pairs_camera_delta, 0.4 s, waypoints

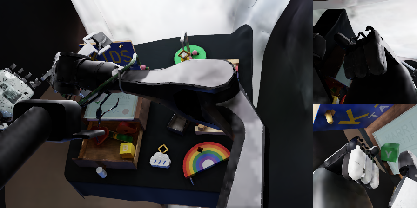R -168 -35 840, 46 44 77, 71 35 -62, 42, tips 12 101 76, 12 34 81, 17 73 10, 36 72 1, 51 71 -11. L -358 -23 838, 28 19 94, 50 -86 3, 16, tips 39 -92 71, 37 -48 74, 22 -73 14, 35 -72 0, 48 -70 -14. Camera 724, -22 -55 -80

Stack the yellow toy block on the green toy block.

R: position x=+2 y=+0 z=-51 rotation rx=-5.9 ry=-4.7 rz=-4.0 grip=+7 thumb thumb_x=+0 thumb_y=-1 thumb_z=+0 index index_x=+0 index_y=+1 index_z=+0 | L: position x=+0 y=+0 z=+0 rotation rx=+0.0 ry=+0.0 rz=-0.1 grip=+6 thumb thumb_x=+0 thumb_y=+1 thumb_z=+0 index index_x=+0 index_y=+0 index_z=+0
